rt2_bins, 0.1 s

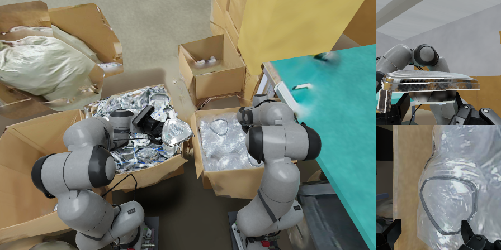R 403 -441 443, -49 -11 -86, 86 12 -50, 88. L 322 44 815, -54 -77 35, -82 58 0, 67. Camera -107 -7 1551, 54 0 -84, -5 -100 -3

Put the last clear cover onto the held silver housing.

0 129 129 127 129 126 123 1 128 128 128 128 128 128 176
